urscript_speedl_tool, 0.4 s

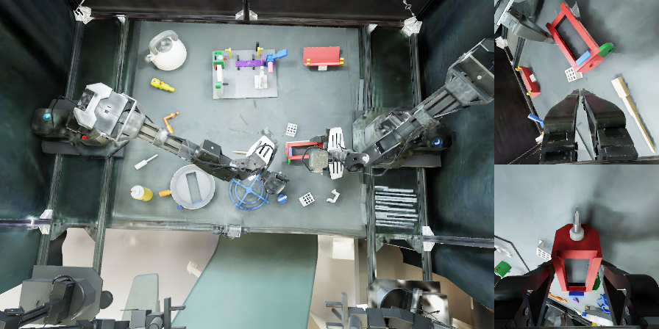R 215 968 231, -53 79 30, 7 39 -92, 51. L 90 921 229, 60 68 42, -42 72 -55, 0. Camera 1016, 0 98 18, 100 0 0

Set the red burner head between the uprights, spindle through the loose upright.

speedl(in_tool([0.000, 0.001, 0.000, -0.01, -0.01, 0.00]), a=5) # right
rq_move(213) # right
speedl(in_tool([-0.008, 0.000, -0.001, -0.03, 0.00, -0.03]), a=5) # left
rq_move(255) # left
